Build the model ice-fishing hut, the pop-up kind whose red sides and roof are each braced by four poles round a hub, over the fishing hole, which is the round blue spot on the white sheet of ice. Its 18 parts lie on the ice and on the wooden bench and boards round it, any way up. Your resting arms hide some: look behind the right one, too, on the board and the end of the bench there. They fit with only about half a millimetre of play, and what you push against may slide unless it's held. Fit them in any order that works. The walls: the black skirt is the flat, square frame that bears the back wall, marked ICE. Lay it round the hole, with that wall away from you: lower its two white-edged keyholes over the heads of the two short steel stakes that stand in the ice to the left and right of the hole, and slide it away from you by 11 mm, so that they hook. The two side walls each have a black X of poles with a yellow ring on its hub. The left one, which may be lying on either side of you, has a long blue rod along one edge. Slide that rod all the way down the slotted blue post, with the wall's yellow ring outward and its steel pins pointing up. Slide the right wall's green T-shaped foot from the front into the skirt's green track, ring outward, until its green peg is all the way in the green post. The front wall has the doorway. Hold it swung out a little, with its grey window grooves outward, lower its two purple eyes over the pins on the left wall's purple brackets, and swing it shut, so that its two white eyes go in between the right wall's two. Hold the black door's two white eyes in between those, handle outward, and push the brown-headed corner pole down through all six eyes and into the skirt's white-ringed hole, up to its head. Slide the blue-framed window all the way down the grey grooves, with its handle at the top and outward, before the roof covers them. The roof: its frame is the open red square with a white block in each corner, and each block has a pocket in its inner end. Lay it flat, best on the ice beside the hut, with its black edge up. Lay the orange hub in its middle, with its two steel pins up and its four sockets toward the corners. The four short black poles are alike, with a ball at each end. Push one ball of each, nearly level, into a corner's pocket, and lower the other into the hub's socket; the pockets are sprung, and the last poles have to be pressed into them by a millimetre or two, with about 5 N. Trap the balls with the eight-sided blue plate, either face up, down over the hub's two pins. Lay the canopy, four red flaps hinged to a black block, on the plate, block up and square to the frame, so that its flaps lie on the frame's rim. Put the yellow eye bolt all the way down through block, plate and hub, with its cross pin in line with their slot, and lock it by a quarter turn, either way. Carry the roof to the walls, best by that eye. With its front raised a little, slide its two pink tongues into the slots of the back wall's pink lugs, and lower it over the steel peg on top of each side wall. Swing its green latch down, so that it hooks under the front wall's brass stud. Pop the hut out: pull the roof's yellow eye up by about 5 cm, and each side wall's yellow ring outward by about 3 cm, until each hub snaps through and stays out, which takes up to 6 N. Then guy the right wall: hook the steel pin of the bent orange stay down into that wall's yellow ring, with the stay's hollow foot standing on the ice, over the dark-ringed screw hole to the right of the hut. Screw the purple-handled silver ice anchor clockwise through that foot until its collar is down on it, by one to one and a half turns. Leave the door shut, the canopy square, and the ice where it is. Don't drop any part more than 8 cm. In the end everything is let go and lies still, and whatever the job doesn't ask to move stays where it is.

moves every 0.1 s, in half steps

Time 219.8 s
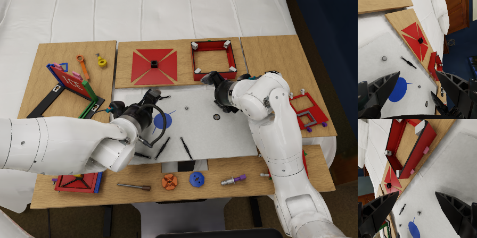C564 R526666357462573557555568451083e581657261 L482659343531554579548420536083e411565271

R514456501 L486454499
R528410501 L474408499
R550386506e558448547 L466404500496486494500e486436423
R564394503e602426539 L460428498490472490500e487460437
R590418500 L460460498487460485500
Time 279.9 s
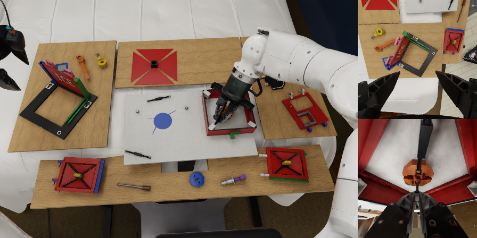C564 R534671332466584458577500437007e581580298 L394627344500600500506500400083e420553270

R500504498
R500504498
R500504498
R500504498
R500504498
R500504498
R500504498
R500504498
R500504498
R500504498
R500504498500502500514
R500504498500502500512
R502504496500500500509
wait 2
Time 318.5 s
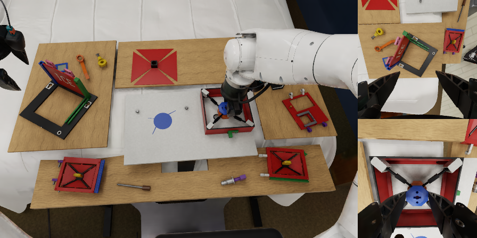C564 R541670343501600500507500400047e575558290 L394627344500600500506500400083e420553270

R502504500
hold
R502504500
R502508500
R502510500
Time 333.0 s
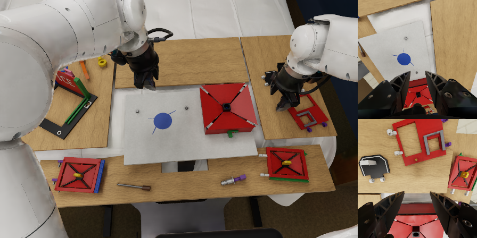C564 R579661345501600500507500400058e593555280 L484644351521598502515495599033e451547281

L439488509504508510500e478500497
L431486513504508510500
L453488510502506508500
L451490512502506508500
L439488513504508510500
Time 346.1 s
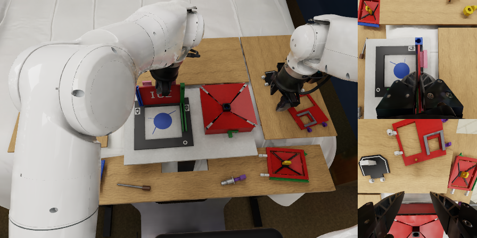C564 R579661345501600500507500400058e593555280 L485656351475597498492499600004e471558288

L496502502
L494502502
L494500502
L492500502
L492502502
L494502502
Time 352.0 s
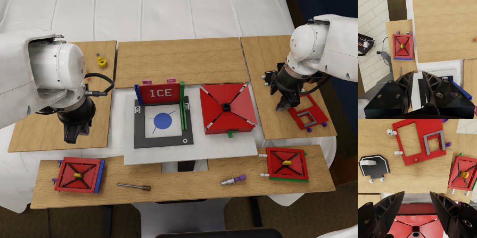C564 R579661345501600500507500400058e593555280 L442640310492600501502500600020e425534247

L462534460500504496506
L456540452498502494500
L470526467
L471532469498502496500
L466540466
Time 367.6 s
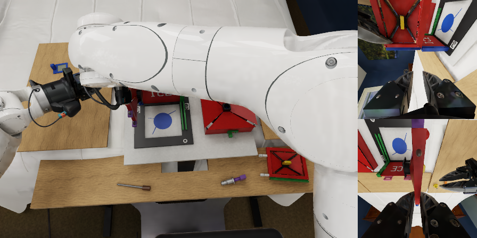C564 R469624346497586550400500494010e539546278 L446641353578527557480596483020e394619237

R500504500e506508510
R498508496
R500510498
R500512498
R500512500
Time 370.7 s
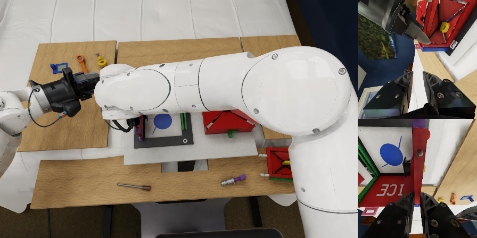C564 R469652346497586550400500493010e539563291 L446641353578527557480596483020e394619237

R500504498
hold
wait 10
R502502498500500500514
R502502498500500500511
R500502500500498500508
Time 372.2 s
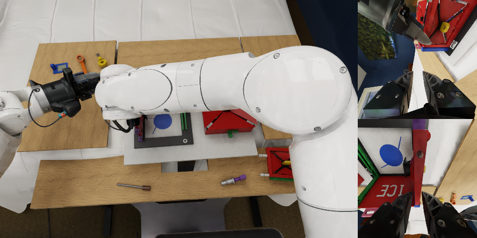C564 R469652346497587550400500494020e540563292 L446641353578527557480596483020e394619237

hold
hold
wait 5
R502482490
R503466478
R522448465498510502500
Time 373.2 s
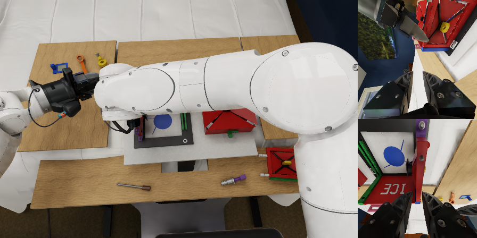C564 R470649343497587550400500495020e542560291 L446641353578527557480596483020e394619237

R544444456498520502500
R574462457498532504500
R594486460496540506500
R606502461494542506500
R606506463494542506500
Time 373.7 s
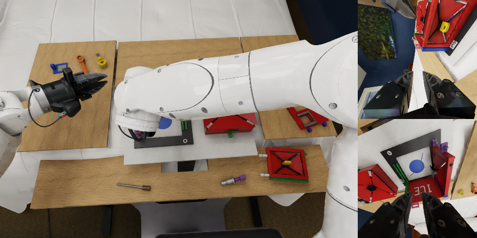C564 R492643333509589545404496527020e556553288 L446641353578527557480596483020e394619237

R608510463494542504500
R608512463494542504500
R608514461494542506500e574502496
R608516461494544506500
R606520461494544506500
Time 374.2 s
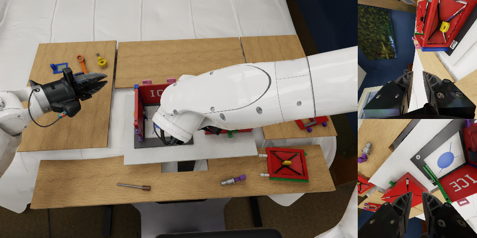C564 R519647323521591535422494562020e574553286 L446641353578527557480596483020e394619237

R606520463494542504500
R606522463494542504504
R606522463494544506500
R604526461494544506500
R604526461496542506500
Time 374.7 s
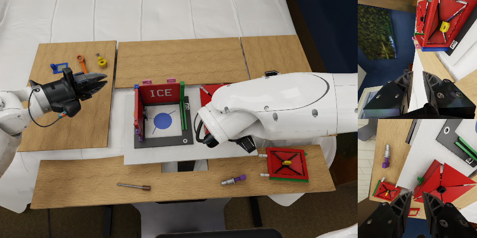C564 R546653314528594521452494587024e594557280 L446641353578527557480596483020e394619237

R604528461494542506500e574512453
R604530463494544506500e573514447
R604530465496544504500
R602532463494542506500
R602536463494542506500
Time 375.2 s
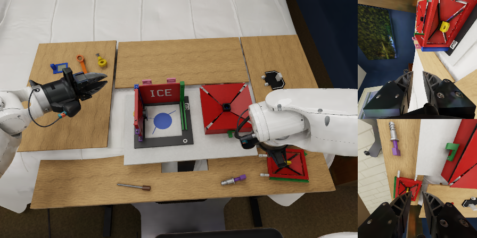C564 R572661305528596506487498599024e612563267 L446641353578527557480596483020e394619237

R600540465496544506500
R579554472496532504500e540530454
R561568481498522504500
R533544488498512502500
R510516492
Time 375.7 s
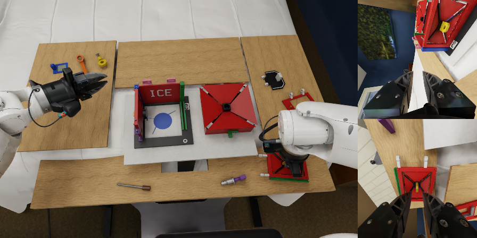C564 R587673300526597498508500600024e621571258 L446641353578527557480596483020e394618237

hold
hold
hold
L520478467502504510500
L541456434501508522500
L558438421503512528500
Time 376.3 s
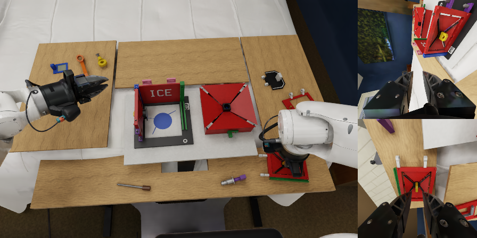C564 R587673300526597498508500600024e621571259 L450635345576534555470594483020e391606232

L564444419503512528500
L566446423501512530505
L570452423498514534505
L572450427500516534505
L571448431502516536500
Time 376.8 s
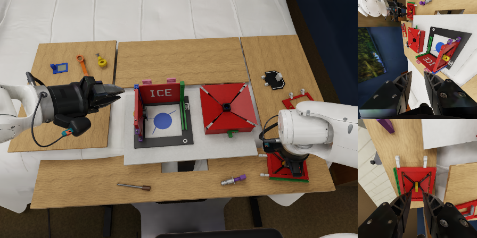C564 R587673300526597498508500600024e621571259 L464623328570553548446583488025e392570225

L575442439502516538500e545402484
L579442444502516542500e559394491
L584446454504518546500
L588448460504520548500
L589454482504520550500
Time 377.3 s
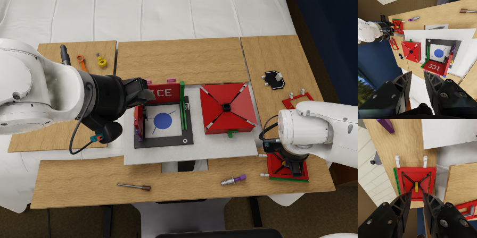C564 R587673300526597498508500600024e621571259 L486607315548578539415552500026e411541224

L588456502504520552500
L552474506503512530500
L518488505502504508500
hold
hold
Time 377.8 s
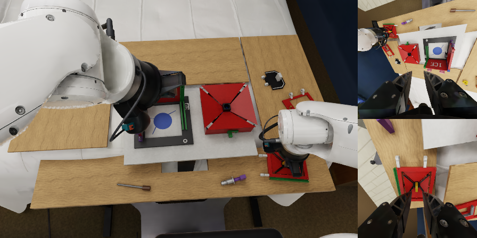C564 R587673300526597498508500600024e621571259 L495603315536586537407536506026e427530228

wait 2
R506518498
R510530498
R508530494
R506526496
R506524498e493496512
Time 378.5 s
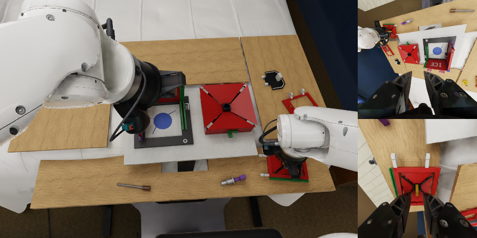C564 R589679300526597498508499600024e622574260 L495603315536586537407536506026e427530228

R506520498e491492512
R508514494
R504510498
R502512498
R502514498
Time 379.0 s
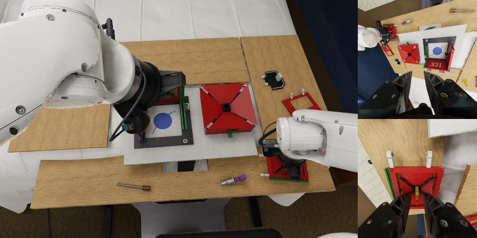C564 R590682300526596498508500600024e621573262 L495603315536586537407536506027e427530228

R502514498e489490512
R502510500e487486513
R506504498498498498477
R502502498500498500477
R500502498500500500490
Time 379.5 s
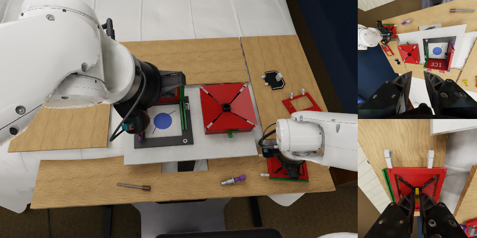C564 R590684300526596498508500600007e619571263 L495603315536586537407536506027e427530228

R500502498500500500495
R500502498500500500494
R500502498500500500494
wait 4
R500476498 L510522508
R500450498 L519544517
R493426522510490498494 L512534509
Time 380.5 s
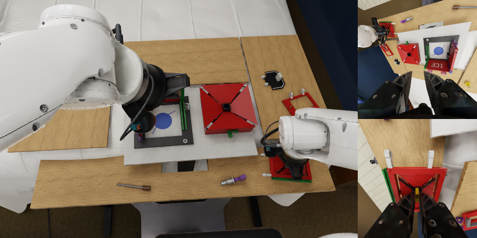C564 R590678299526596499507500600007e619568260 L497608317536586537407536506027e429529232

R486414539520482499494e482434465 L504512500
R473416559530472497494e480438465
R470420575540466494494
R458426574540462496494
R451430572538460498494
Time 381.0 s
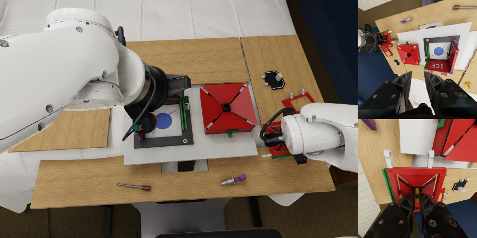C564 R582658316524591534480471594007e616557253 L497608318536586537407536506027e429529233

R445432569538458500494
R441434565538458502494e493478476
R437436559536460502494e493480478
R435438553534460502494
R426440549534456504494
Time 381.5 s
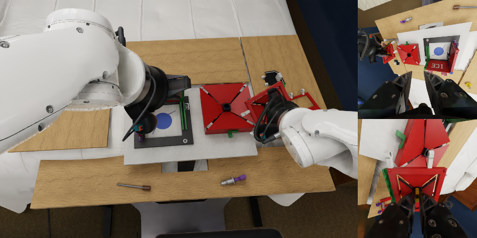C564 R566642332503574567450443565007e616553248 L497608318536586537407536506027e429529233

R424442544532456506494
R420448534530456507494
R418450532528454507494
R417454524526454509494
R417456520523454511494
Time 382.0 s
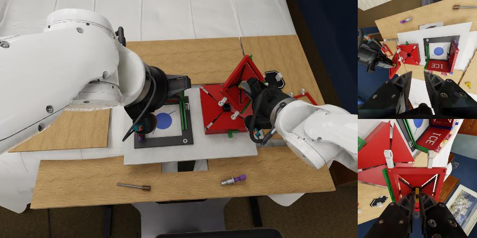C564 R543629340466554577435427522007e617555247 L497608318536586537407536506027e429529233

R413464512520454511494
R414466508520452511494
R412474500515450513494
R416478496513452515494
R418486488511452515494
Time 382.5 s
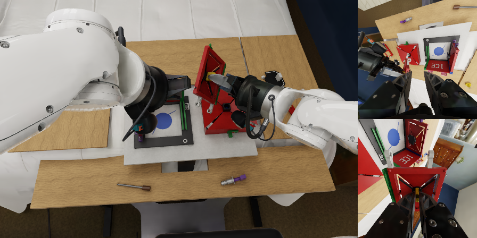C564 R520620340428536560444419482007e616559255 L497608318536586537407536506027e429529233

R419494482507450514494
R421506478503448514494
R423514476501448514494
R457516488500472508494
R488510499500494500494
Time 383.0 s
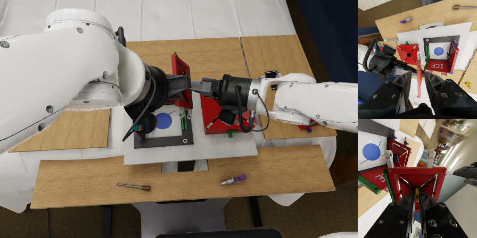C564 R504621335408525531464414463007e610562269 L497608318536586537407536506027e429529233

hold
hold
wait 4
L506516508
L511528515
L510524508498502498500
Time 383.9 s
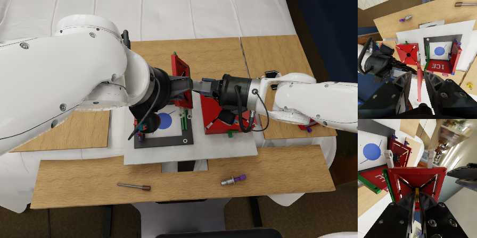C564 R504621335408526531463415463007e610562269 L498612319536586537407536506027e430529236

L508518506
L508518508
L506516508
L506512508
L504508506
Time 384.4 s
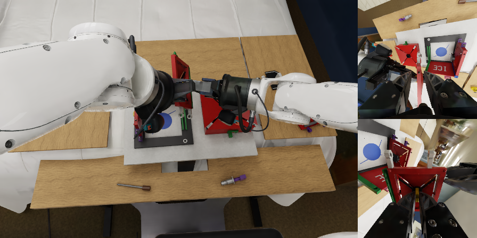C564 R504621335408526531463415463007e610562269 L500616321537586536407537507027e431529240

L504506506
L504508506
L506508506
L506508506
L502504504
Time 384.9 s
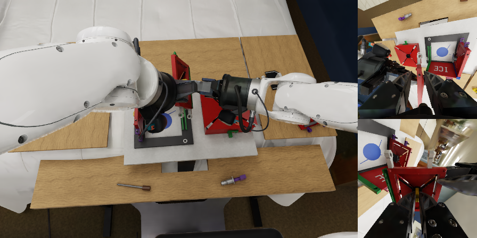C564 R504621335408526531463415463007e610562269 L501618322537586536407537507027e433529242

L500500502502500500474
L500498502502500500474
L500500500500500500486
L500500500500500500492
L500498500500500500492
L500498500500500500492
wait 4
R500500500500500500515
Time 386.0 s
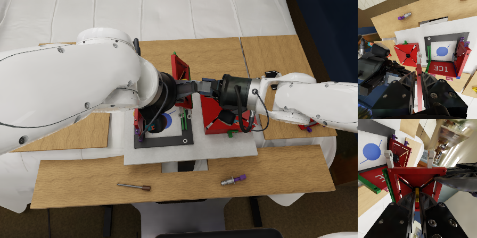C564 R504621335408526531463415463008e610562269 L501618322537585537407537507010e433529242

R500500500500500500515
R500500500500500500512
hold
hold
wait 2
R514498495
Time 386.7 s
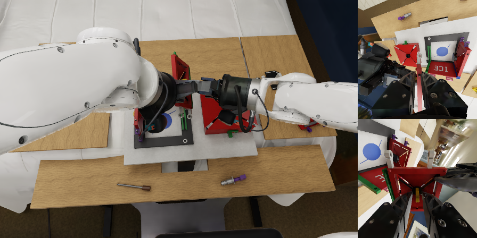C564 R504621335408526531463415462021e611562269 L501618322537585537407537507010e433529242

R526494491
R534492492
R532492492
R528492493
R522494495
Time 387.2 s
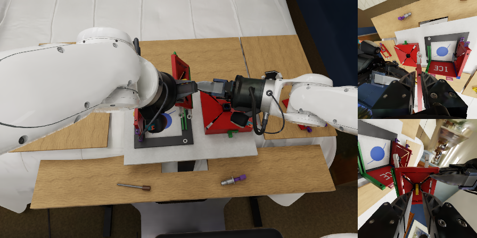C564 R511619333408526531463415462021e615562263 L501618322537585537407537507010e433529242

R518496495
R514498495
R512498497
R512498497
R514498497
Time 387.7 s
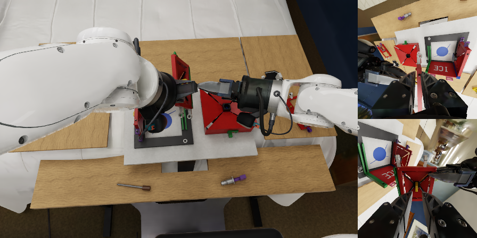C564 R514618332408526531463415462021e617563259 L501618322537585537407537507010e433529242

R512500497
R506500498
hold
hold
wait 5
R505538512487492485500 L509532470485498513492
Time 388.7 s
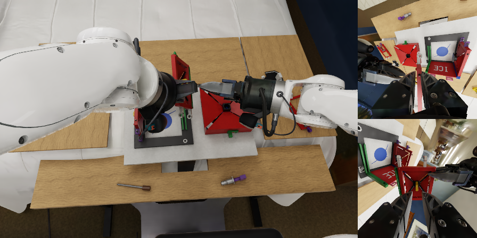C564 R515619331409528529462415464021e616563260 L501619321535587535407535506010e435529243

R511574525473484471500 L517564439471494527492
R514584537472480463500 L524578423464496532492
R512586537472480463500 L524576425464496532492
R512586539472482465500 L524576425466496532492
R510588537470482465500 L524576425466496532492
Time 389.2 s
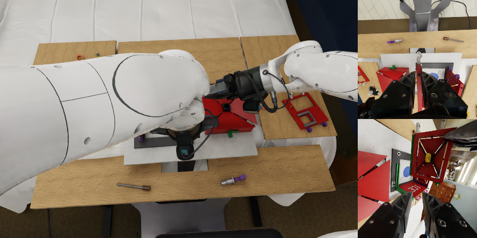C564 R519641338420560501441422478021e600559277 L507638302507599508401507493010e457526251

R510588537470480463500 L516576451477498521492
R510588537472478463500 L509574478490500510492
R503554524485488479500 L500544492
R495520512498498494500e473508517 L498514496e497508516
Re490496502 Le490504508
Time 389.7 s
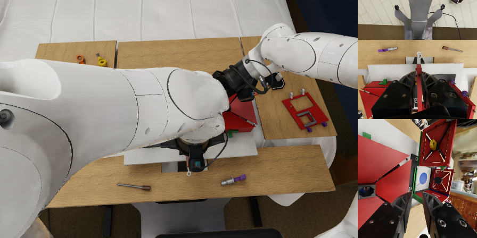C564 R521654343434573483429432483021e585564290 L509649297500600500400500492010e467530259

hold
hold
hold
L498508504494500500492
L498514508490500498492
L498514510
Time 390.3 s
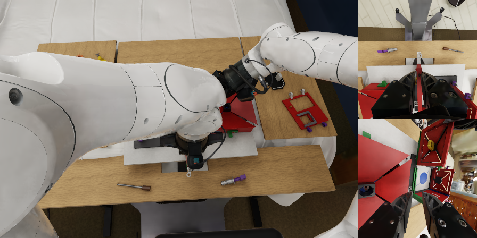C564 R521654343434573483429432483021e585564290 L508651298501600496400500492010e466531262

L500510508
L500504510
L497502512
L497502512
L497502512
